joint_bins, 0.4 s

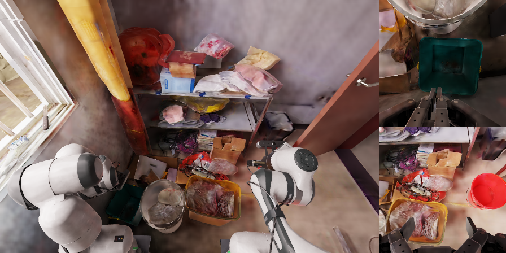R joints -2 -64 -9 -163 -6 127 -6, 346 -374 801, 46 -1 -89, -1 -100 1, 89. L joints 5 7 15 -161 -8 170 128, 346 455 446, 2 1 -100, -98 20 -2, 7. Camera -79 -31 1524, 68 2 -73, 4 -100 1

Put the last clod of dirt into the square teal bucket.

128 128 128 128 128 128 128 255 168 164 92 137 119 157 144 0
